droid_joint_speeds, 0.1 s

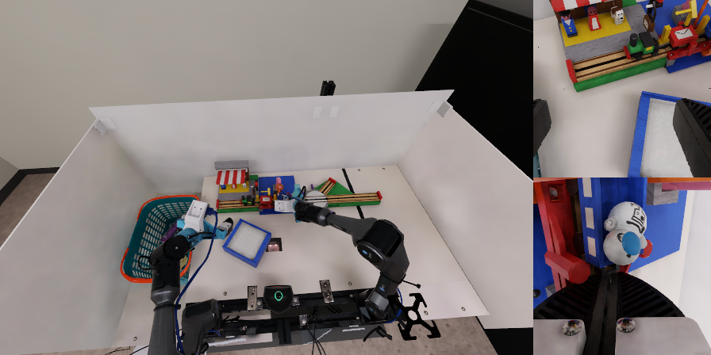R joints 38 108 -67 -56 31 -6, 428 -77 57, 67 -1 -75, 75 -1 67, 0. L joints 10 52 -44 -33 47 46, 276 247 211, 71 -28 -65, -35 -94 1, 90. Camera -68 77 866, 62 -3 -79, -7 -100 -1

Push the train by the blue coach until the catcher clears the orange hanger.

[-0.07, -0.10, 0.07, 0.05, -0.04, -0.07, 1.00, -0.71, 0.17, -0.02, 0.39, -0.48, -0.34, 0.20]
